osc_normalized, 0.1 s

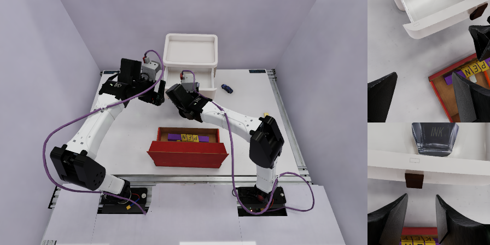R 398 7 179, 86 -8 -51, -4 -100 8, 40. L 375 159 247, 62 -40 -67, -48 -87 7, 81. Camera -117 27 853, 51 1 -86, 0 -100 -2

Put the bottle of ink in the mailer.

[-0.039, -0.145, 0.036, -0.020, 0.070, 0.099, 0.02, 0.090, -0.125, 0.020, -0.036, 0.000, 0.033, -1.00]
